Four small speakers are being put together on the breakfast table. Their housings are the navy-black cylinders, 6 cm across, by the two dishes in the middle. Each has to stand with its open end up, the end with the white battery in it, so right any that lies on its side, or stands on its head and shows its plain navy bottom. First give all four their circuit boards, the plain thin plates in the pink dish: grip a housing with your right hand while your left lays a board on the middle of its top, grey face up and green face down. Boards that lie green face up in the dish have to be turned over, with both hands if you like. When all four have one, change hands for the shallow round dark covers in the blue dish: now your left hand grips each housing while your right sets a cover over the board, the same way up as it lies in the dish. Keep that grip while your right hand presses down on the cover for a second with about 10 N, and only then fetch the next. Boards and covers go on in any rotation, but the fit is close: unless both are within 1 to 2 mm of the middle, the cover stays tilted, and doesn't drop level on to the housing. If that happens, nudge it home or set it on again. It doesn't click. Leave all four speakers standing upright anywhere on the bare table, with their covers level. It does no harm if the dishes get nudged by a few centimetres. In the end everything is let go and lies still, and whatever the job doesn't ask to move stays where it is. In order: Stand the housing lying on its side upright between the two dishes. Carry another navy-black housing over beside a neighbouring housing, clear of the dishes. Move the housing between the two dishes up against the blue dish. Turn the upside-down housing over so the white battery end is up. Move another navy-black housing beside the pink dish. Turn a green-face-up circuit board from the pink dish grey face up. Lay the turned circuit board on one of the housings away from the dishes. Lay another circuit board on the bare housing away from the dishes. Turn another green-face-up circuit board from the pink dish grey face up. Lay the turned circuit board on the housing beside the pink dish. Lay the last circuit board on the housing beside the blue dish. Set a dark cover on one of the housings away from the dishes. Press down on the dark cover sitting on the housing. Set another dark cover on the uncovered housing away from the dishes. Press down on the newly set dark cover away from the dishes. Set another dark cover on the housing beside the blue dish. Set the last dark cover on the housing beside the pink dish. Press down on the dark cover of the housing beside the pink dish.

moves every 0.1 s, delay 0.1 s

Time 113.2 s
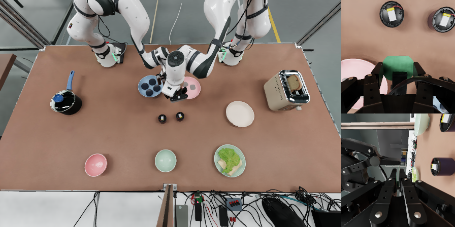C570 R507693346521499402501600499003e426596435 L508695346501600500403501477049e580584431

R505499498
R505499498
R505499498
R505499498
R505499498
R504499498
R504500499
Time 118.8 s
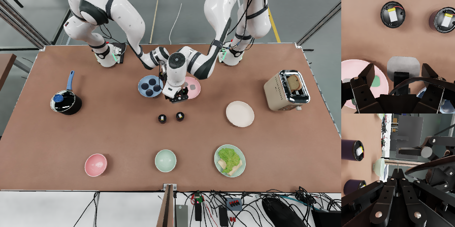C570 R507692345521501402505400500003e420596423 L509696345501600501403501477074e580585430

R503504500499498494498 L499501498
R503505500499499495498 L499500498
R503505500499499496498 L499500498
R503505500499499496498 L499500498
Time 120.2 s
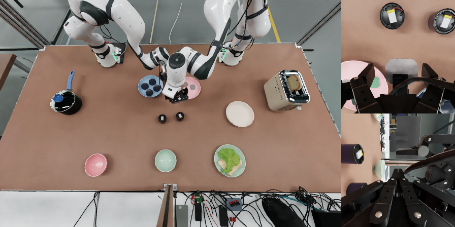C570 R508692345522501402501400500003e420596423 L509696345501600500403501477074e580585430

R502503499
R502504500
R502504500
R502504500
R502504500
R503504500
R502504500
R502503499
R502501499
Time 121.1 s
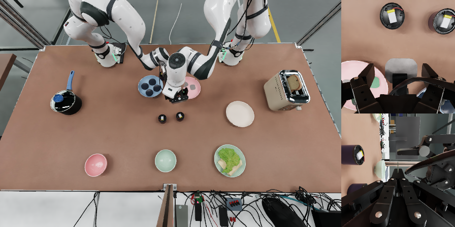C570 R508693346523500403500400500003e421597422 L509696345501600500403501477074e580585430

R502500499
R502500499
R502500499
R502500498
R502500498
R502500499
R502501499
R502501499
R502501499
R502501499
R502501499
R502501499
R502500499
R502500499
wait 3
L499500501
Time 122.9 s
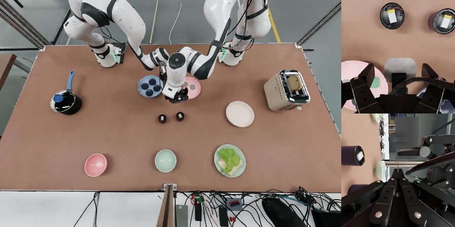C570 R508693345523499403499400500003e421597422 L509696345501600500403501477074e580585430

hold
L498499501
L497498501
L496498501
L496498501
L496498501
L497498500
L497498500
L497498500
L498498500
L498498499
L498498499
L498498499
L498498499
L498498499
L498498499
hold
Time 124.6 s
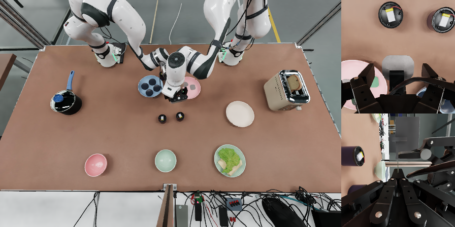C570 R508693345523499403499400500003e421597422 L508695345500600500403500478074e580585431

hold
hold
hold
hold
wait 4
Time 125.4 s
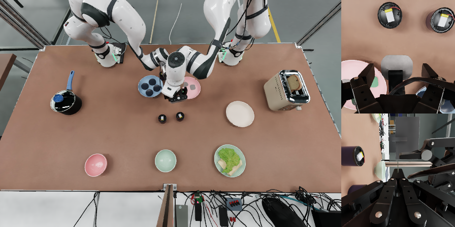C570 R508693345523499403499400500003e421597422 L508695345500600500402500478074e580585431

hold
hold
hold
hold
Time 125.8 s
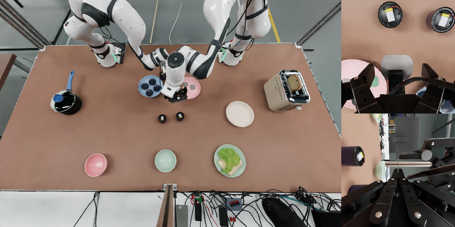C570 R508693345523499403499400500003e421597422 L508695345501600500403501477074e580585431

hold
hold
L501500500500500500463
L501500500500500500463
L501500500500500500464
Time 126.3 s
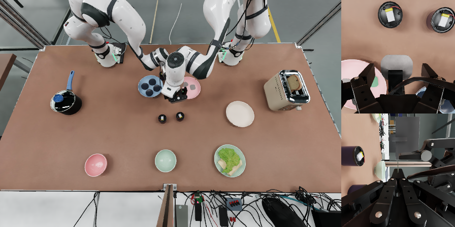C570 R508693345523499403500400501003e421597422 L508695345501600500403501477059e580585430

L501500500500500500479
L500500500499500501489
L500500500499500501489
L500500500499500501489
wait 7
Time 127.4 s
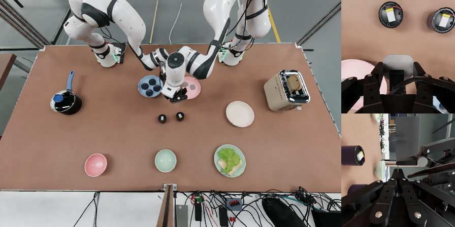C570 R508693345523500403500400500003e421597422 L508695345501600500403501477049e580585430

hold
hold
R501498501
R501498501
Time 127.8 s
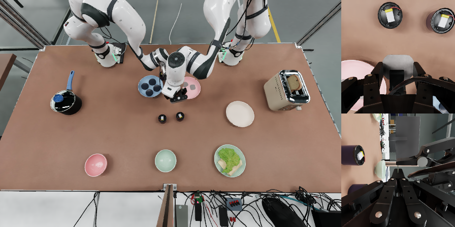C570 R508693345523500403500400500003e421597422 L508696345500600500403500477049e580585431

R501498501
R501498501
hold
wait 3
R500499501500500500522
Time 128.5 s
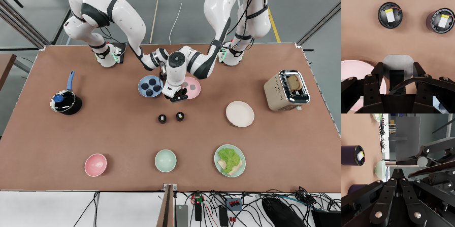C570 R508693345523500403500400500003e421597422 L508695345500600500403499477049e580584431

R500499500500500500522
R500499500500500500522
R498500499500500501508
R495503498
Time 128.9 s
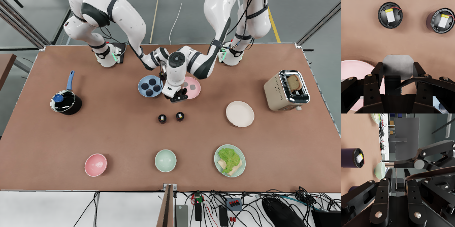C570 R510692346523499403499400501024e421597422 L508696345500600500403500477049e580584431

R494504497
R493504497
R493504497
R493504497
R493504497
R493504497
R493504497
R493504497
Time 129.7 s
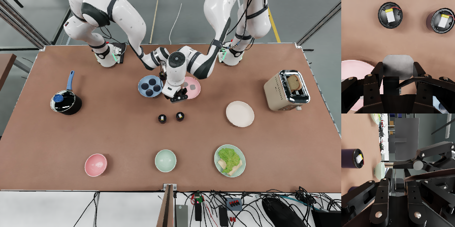C570 R510692346523499403499400501024e421597422 L508696345500600500403500477049e580584431

R493504501
R493504507
R492502521
R490500534 L501500500
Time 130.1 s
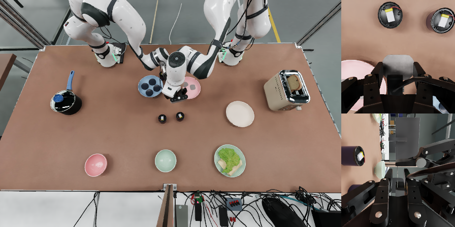C570 R508694346523500403501400500024e421597423 L508696345500600500403500477049e580584431

R490498537501501497500 L511501499500499499490
R490496535501501496500 L520503498500498499490
R493500518505500487540 L544506496500495499490
R495505502510499478540 L565508493500492500490
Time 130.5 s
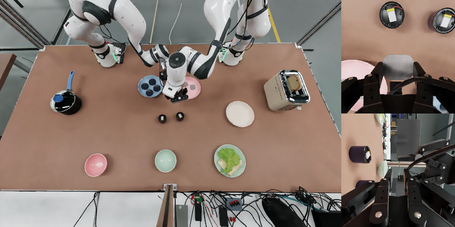C570 R507695356525501403499400499026e421596424 L511697345501600500403501476049e582583431

R498514486518499465540 L582508492499490501490
R502522477525498455540 L592508493499489501490
R506526471530499448535 L592507497499490502490
R509527469533500445522 L588507499499491502490
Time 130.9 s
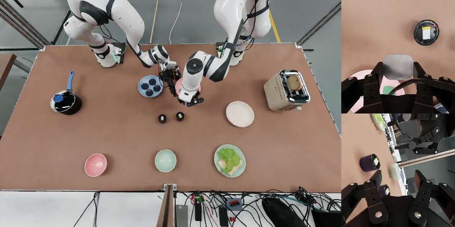C570 R507701351528511405462410478079e418595421 L535701341502600501407502463049e589579431

R512528469534503444509 L570505501499494502490
R515529469536506444500 L553503501499497502490
R516530471535508448500 L531500501
R518532472535510451500 L516498500
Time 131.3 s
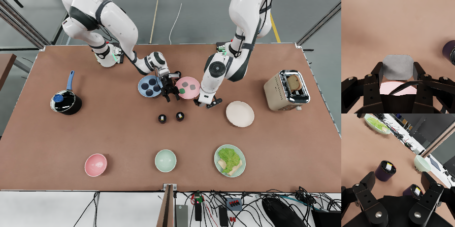C570 R507708342535527411422456456088e412596412 L553703341501600502411502455049e596574431

R517534478528509462500 L507497498498503501490
R516535483521508471500 L505497497498503501490
R515535490513505481500 L504497497498503501490
R515534495508503488500 L504497497498503501490
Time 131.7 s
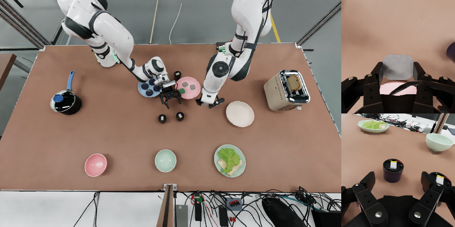C570 R508716336538536415410492456088e408600404 L554703342501600502411502455049e598574432

R514526498505502492500 L504497497498503501490
R512517498503501494500 L504497497498503501490
R511508497502501495500 L504497497498503501490
R510503497501501495500 L504497498
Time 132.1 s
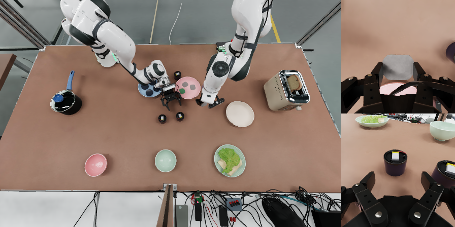C570 R510722337539538416410496457088e409605402 L554703341500600501410501457049e598573432

R509501497501501495500 L504497499
R509502497501501495500 L503498499
R508502497501501496500 L502499499
R508503497501501496500 L502499499
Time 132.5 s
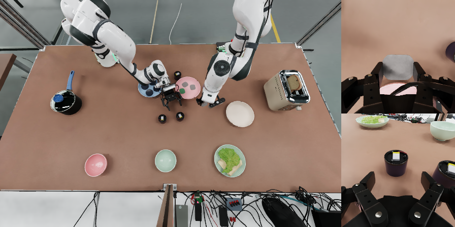C570 R510722337539538416410496457088e409605401 L555703341500600500410500457049e599573432

R508503497501501496500 L502499499
R508503497501501496500 L502499499
R508503497501501496500 L501499499
R507503497501501496500 L501499499
R507503498501501497500
R504504498
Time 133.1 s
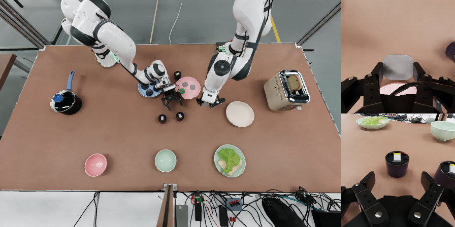C570 R511722336539538416410498457088e410605401 L555703341500600500409500458049e599573432

R503503498
R502503498
R501502498
R501502499
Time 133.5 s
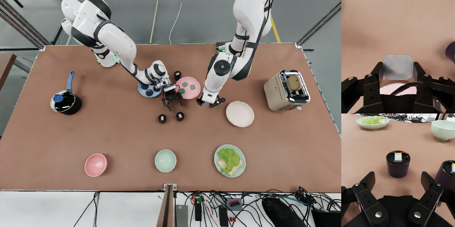C570 R512722336539538416410499457088e410606401 L555703341500600500409500458049e599573432

R501502499
R501502499
R501502499
R501502499
R501502499
R501501498
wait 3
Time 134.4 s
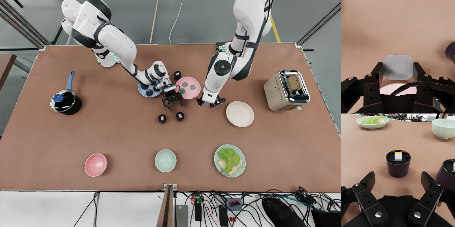C570 R512723336539538416409500457088e410607400 L555703341500600500409500458049e599573432

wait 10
R500500499
R501501498
R504504491
R507507484
R510511476
R513515471
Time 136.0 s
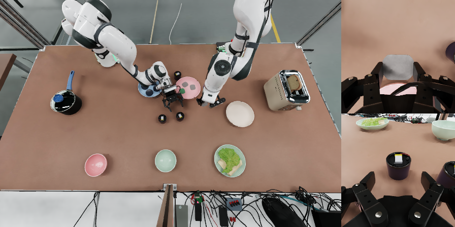C570 R513722333539536416409500458088e410609399 L555703341500600500409500458049e599573432

R514518470
R516519470
R514517476
R513514481
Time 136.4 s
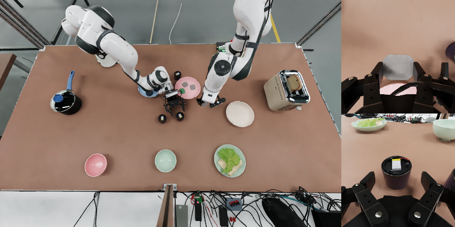C570 R516726325539536415409502459088e411615396 L555703341500600500409500458049e599573432

R509510488500498502500
R507506494500498502500
R505504497500498503500
R504503499501498503500
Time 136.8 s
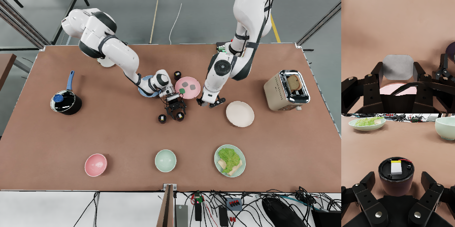C570 R517728322539536415409502459088e412619395 L555703341500600500409500458049e599573432

R504502500501498503500
R504502500501498503500
R503502500500498503479
R503503500500498503479
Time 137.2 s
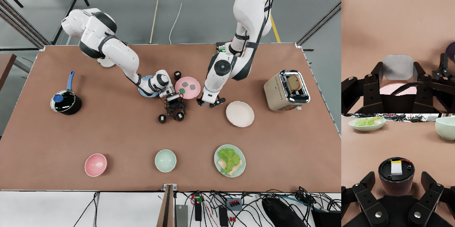C570 R518728322539536415409502459087e412619395 L555703341500600500409500458049e599573432

R503503500500498503480
R503503500500498503500
R503503500500498503500
R503503500500498503500
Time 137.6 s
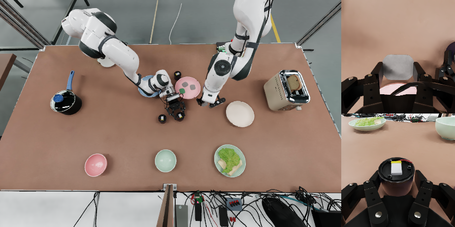C570 R518728322539536415409502459067e412619395 L555703341500600500409500458049e599573432

R503502500501498502500
R502502500
hold
hold
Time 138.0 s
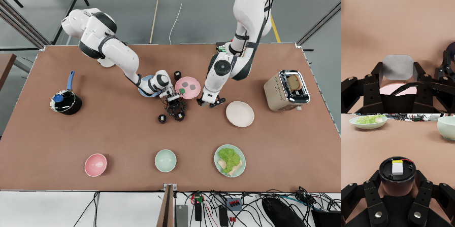C570 R518729322540537416409501458067e412619395 L555703341500600500409500458049e599573432

hold
hold
hold
hold
hold
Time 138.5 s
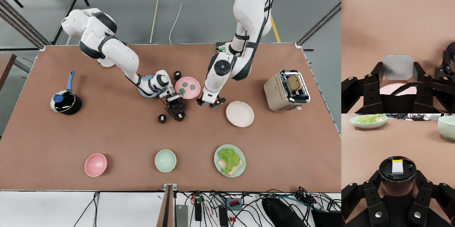C570 R518729322540537416410500457067e412619395 L555703341500600500409500458049e599573432

hold
hold
R500500500500500500494
R500500500500500500494
R500500500500500500495
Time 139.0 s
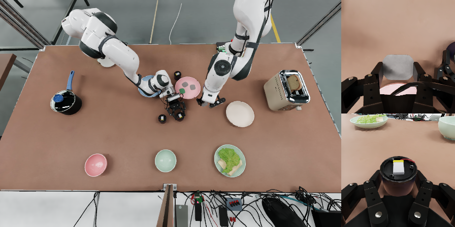C570 R518729322540537416410500457061e412619395 L555703341500600500409500458049e599573432

hold
hold
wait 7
R500500500500500500484
R500500500500500500484
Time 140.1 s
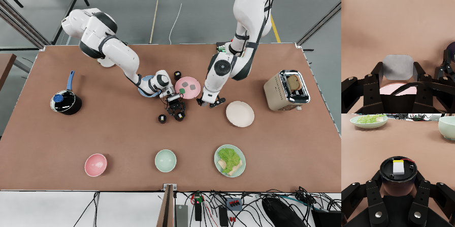C570 R518729322540537416410500457060e412619395 L555703341500600500409500458049e599573432

R500500500500500500485
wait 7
R500501500
R500501500
R500502499
R500502500
R500502500e505500504
R500502500e505500504
R499502500
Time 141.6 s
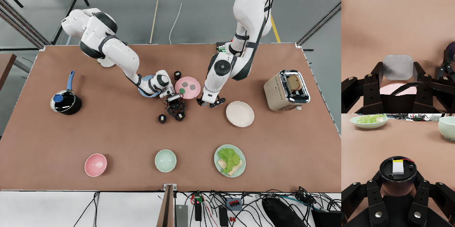C570 R519729322540537416410500457059e412619395 L555703341500600500409500458049e599573432

R499503500
R498503501
R498503501
R498503501
R498503501
R498503501
R498503501
R498503501
R498503501
R498503501
R498503501
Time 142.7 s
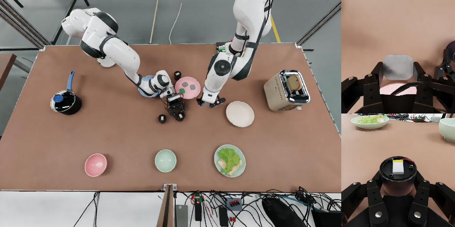C570 R519729322540536416410499457059e413619396 L555703341500600500409500458049e599573432

R498503501
R498503501
R498503501
R498503501
R498503501
R498502501 L497501498
R498502501 L494501497
R499502501 L478503490
R500501501 L462506484
L439510474
L423517468
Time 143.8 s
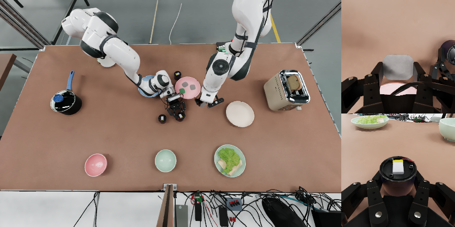C570 R519729322540536416410499457059e413619396 L549701339498600498409498459049e595575431

L416524465502498498490
L416530463503497497490
L432538467503497498490
L447544472504497499490
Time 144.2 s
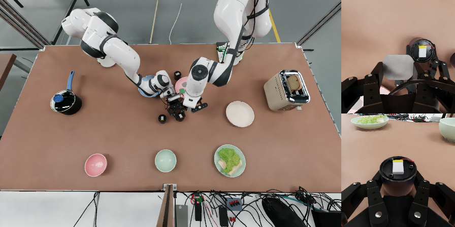C570 R519729322540536416410500457059e413619396 L526705331500600496409499460049e582586426

L468544481504497500490
L482539488504497500490
L491529494504497501490
L493520497504497502490
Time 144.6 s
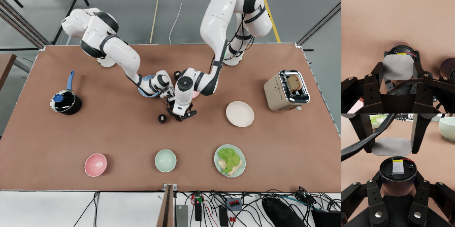C570 R519729322540537416410500457059e413619396 L519716326503600497408501460049e574596421

L493514498504497503490
Re504498504 L492513499504497503490
Re504498504 L492513499503498503490
L492514499503498503490
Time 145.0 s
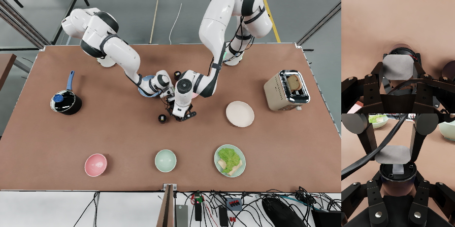C570 R519729322540537416410500457059e414619397 L519717326503600497409501459049e573598420

L492513498503498503490
L493513498503498503490
L493511497503498503490
L493511497503498503490
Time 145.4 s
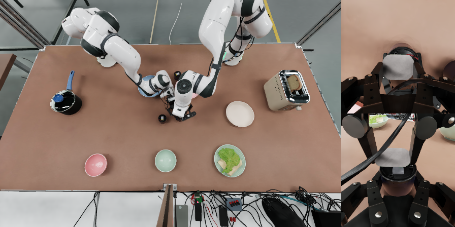C570 R519729322540537416410500457059e414619397 L520718327503600498409501459049e573598420

L492510497503498503490
L492510497503498503490
L492510498503498503490
L492511498503498503490
L493511498503498503490
L493511498503498503490
L493510498503498503490
L493510498503498503490
L493510498503498503490
L493510498503498503490
L493510498503498503490
L494509497502499502490
L496507498
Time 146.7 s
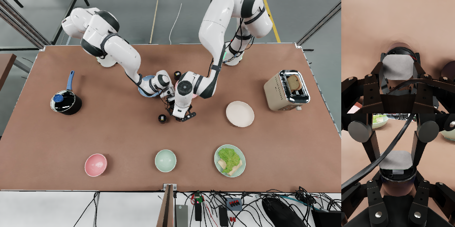C570 R519729322540537416410500457059e414619397 L518720326500600499410500457049e573599419

L497503499
L498500501
L498499501
L499499502
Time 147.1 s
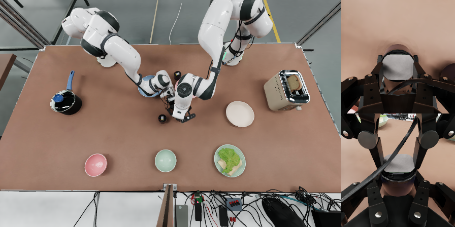C570 R519729322540537416410500457059e414619397 L518721325500600499410500457049e572600418

L499499502
L500499502
L500499502
L500499502
L500499502
L500499502
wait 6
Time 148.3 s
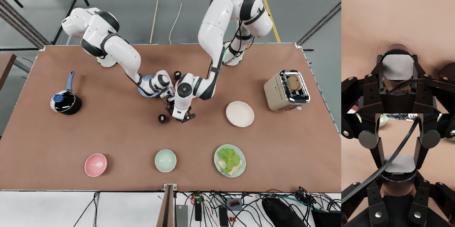C570 R519729322540537416410500457059e414619397 L518721325500600499409500458049e572600418

hold
hold
L501500501
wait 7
L500499500500500500519
L500500500500500500519
L500499500500500500519
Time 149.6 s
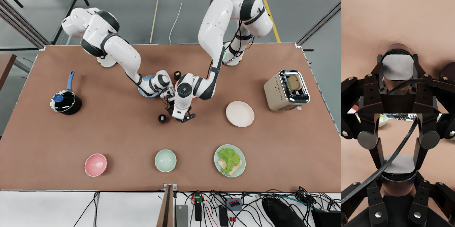C570 R519729322540537416410500457059e414619397 L518721326500600500409500458057e572600418

L500499500500500500510
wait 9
L500492500
L500484500
R500499501 L501480500
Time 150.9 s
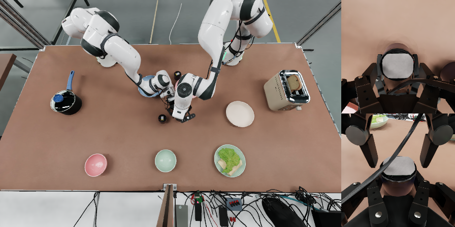C570 R519729322540537416410500457059e414619397 L517720326500600500409500458067e573600418

R500498501 L502478500
R500498501 L504484500500500499495
R500498501 L505491500499500498495
R500498501500500500529 L505497500499500498495
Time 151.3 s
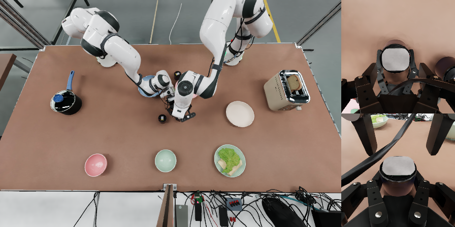C570 R519729322540537416410500457059e414619397 L516715326498600501409499457062e574598418

R500498501500500500529 L505500499
R500498501500500500529 L505501499
R499495498499501500517 L505501499
R498493496 L505501499
